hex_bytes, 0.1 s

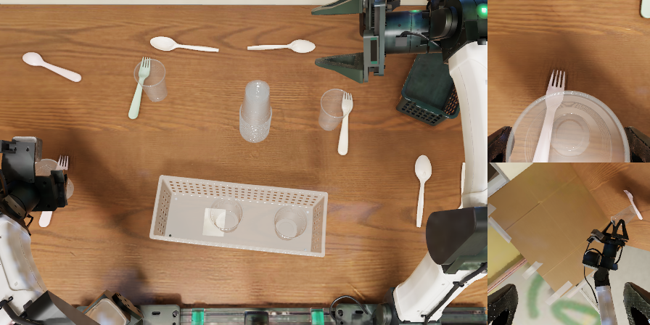R 118 525 377, -94 30 14, 16 79 -59, 72. L -373 777 243, -2 77 64, 100 2 1, 73. Camera 904, 1 94 33, 100 -1 0

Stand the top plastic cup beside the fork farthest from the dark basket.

8008008008008008003927EB81082A7E980B7FD393
